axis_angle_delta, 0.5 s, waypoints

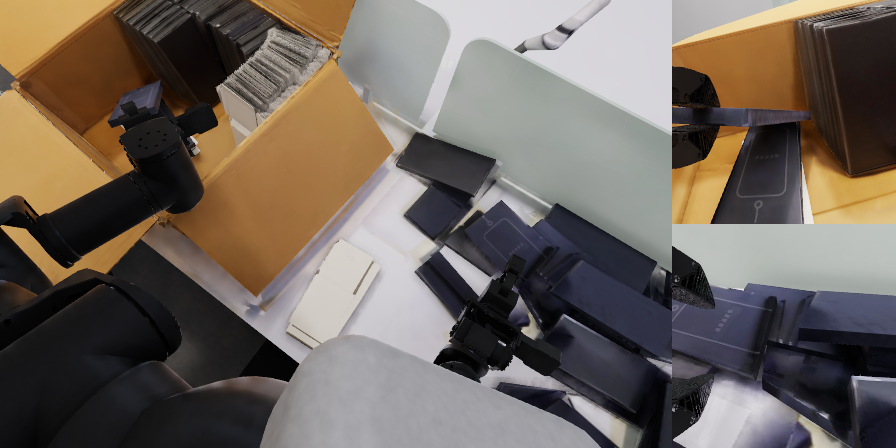R 507 -123 58, 82 -5 -58, -58 -9 -81, 65. L 285 727 161, 22 81 -54, -30 -47 -83, 11. Camera 132 63 900, 27 20 -94, 59 -81 0

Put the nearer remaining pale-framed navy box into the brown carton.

right position: 1.6 -0.2 -1.8; rotation: 0.76 -0.38 0.52 0.1; gripper: 6.6
left position: -0.8 -0.6 -4.0; rotation: -0.93 -0.20 0.32 11.6; gripper: 6.2
